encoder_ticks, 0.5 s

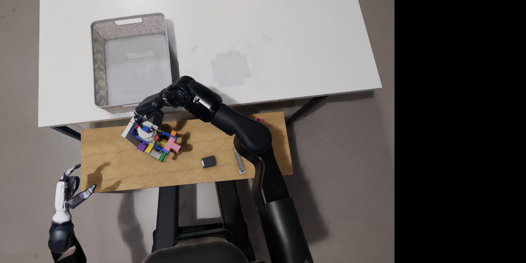R joints -85 -10 63 44 17 -1 52, 441 109 176, -75 44 -50, 59 79 -18, 19, tips -54 91 159, -59 132 171, -48 91 112, -66 101 104, -85 106 97. L joints 12 28 22 -16 -26 -6 -24, 322 307 183, 40 -91 8, 85 40 34, 66, tips -5 81 164, -6 165 169, 13 109 112, 26 107 111, 47 108 113. Camera 208 -24 1061, 22 -3 -97, -16 -99 -1
1081,1939,2768,2547,2246,2041,2643,19,-54,91,159,-59,132,171,-48,91,112,-66,101,104,-85,106,97,2184,2364,2301,1862,1753,1982,1779,66,-5,81,164,-6,165,169,13,109,112,26,107,111,47,108,113

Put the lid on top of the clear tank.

1103,1922,2764,2505,2230,2033,2594,0,-54,91,159,-59,132,171,-48,91,112,-66,101,104,-85,106,97,2184,2364,2301,1862,1753,1982,1779,72,-5,81,164,-6,165,170,13,109,112,26,107,111,47,108,113
